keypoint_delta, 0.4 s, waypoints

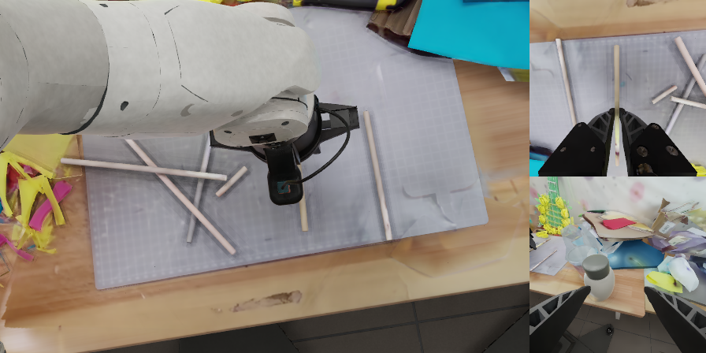R 411 708 99, -28 57 77, 94 -1 35, 82. L -85 833 232, 0 100 3, -100 0 -9, 6. Camera 872, -14 96 23, 99 14 0

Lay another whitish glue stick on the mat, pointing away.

L527502490507500493495500494
